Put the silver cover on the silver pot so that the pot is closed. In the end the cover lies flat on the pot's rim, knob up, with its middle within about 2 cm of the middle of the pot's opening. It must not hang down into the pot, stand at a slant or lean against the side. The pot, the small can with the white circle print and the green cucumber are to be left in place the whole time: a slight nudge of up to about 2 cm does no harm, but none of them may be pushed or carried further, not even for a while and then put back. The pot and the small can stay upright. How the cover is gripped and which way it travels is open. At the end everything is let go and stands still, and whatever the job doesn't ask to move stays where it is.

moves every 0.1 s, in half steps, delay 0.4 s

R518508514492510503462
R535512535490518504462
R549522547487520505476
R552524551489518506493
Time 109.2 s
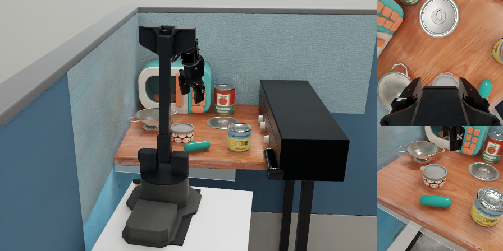C522 R504598550506597523440485579056

R549524547491516505500
R550528545490516504500
R551532548490518504500
R548532545491518505500
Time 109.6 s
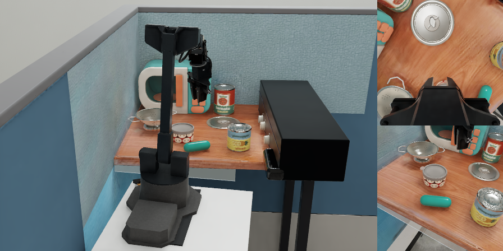C522 R510601555505599514447491585019

R540538539491516505500
R532538531492514503500
R526536526493512501500
R523528523495510502500
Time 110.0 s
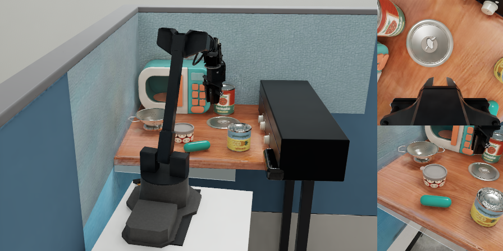C522 R520606563503600505457496590018

R518522519497508501500
R512520514
R505516509
R502514510
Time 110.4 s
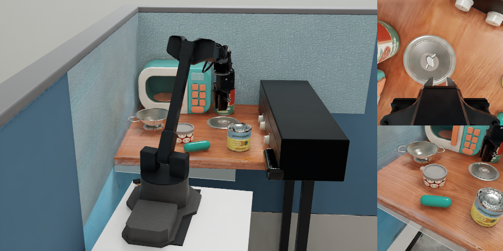C522 R525613568500600499465501594018

R505514509
R505514509
R503516508
R503514508
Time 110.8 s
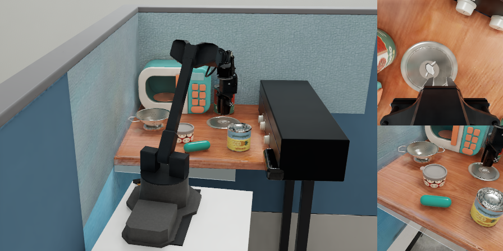C522 R527617569499600496467503594018

R502508505
R502504505
R501502507
R501502507
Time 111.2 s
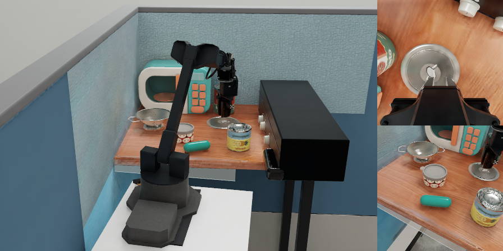C522 R528619570499600497467502594018

R501502507
R500502504
hold
hold
hold
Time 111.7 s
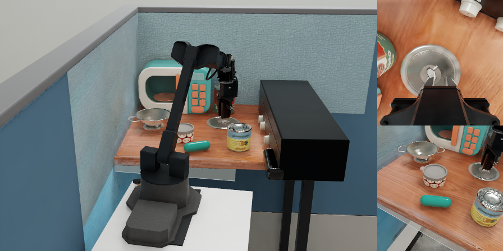C522 R528620570499600497467502594018

R498508506
R493516510
R494518508
R497514507
R498510506
R498508504
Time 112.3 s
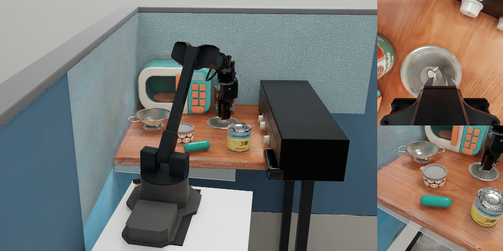C522 R528621570499600497468502595018

R499504502500500500482
R499500502500500500482
R500498500500500500494
R500500500
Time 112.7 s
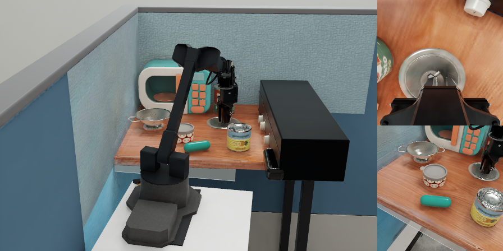C522 R528625571499600498469502595018

hold
hold
R502480501
R506458502
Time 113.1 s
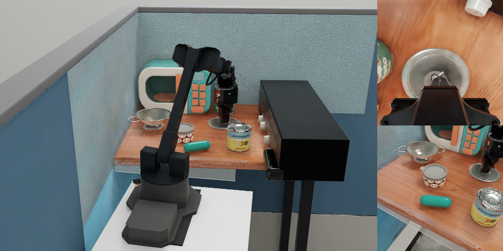C522 R528625571499600498469502595002

R506440502
R503432503
R501434503
R501432503
R501452503
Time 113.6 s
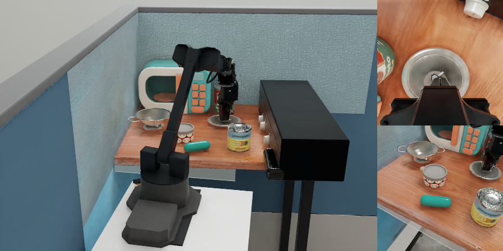C522 R528622571499600496469503595002

R501474503
R501486498
R501486498
R501486498
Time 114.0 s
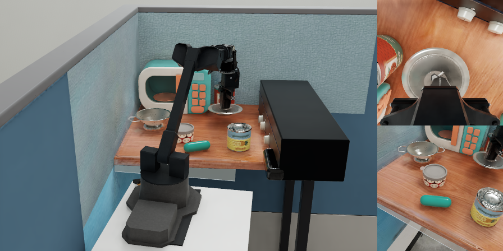C522 R529612572499600496469503595002

R501486498
R500490500
R500494500
R500496500
hold
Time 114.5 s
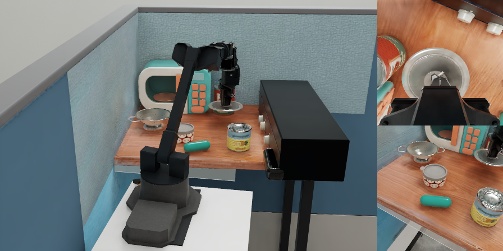C522 R529611572499600496469503595002

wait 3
R477496497
R455494494
R432494491
R418502489
R430504490
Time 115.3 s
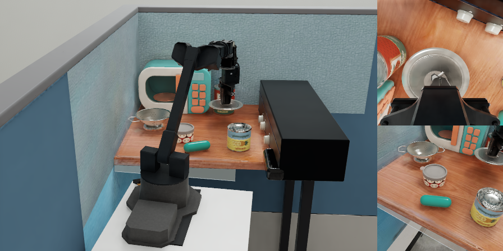C522 R529610572499600497469502595002

R433502489
R427504486
R436506488
R431508488
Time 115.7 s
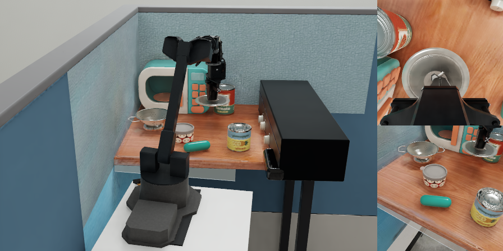C522 R517606571499600499469501595002

R427508486
R436508488
R431508488
R427510486
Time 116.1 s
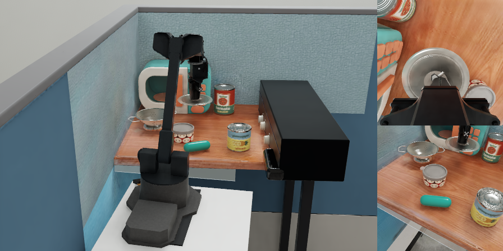C522 R505606569499600499469501595002

R436512486
R443516486
R451518488
R459518489
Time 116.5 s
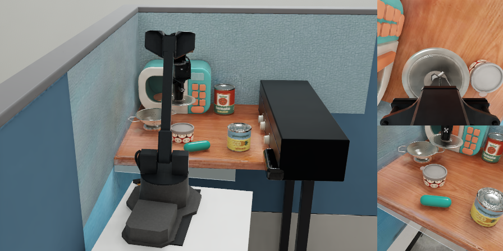C522 R492606567499600499470501595002

R465516491
R471514492
R477514492
R485520494
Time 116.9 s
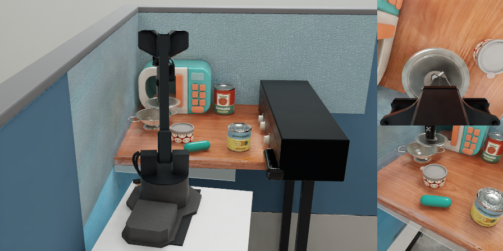C522 R480607566499600499469501595002

R492524494
R494526493
R494526493
R492528494
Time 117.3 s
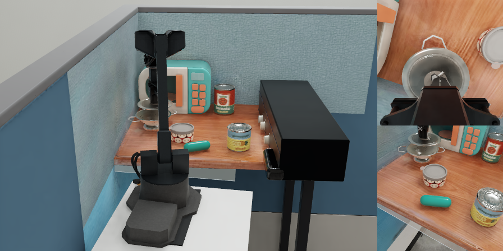C522 R476608565499600500469500595002

R494524493
R496520494
R498516495
R498516495
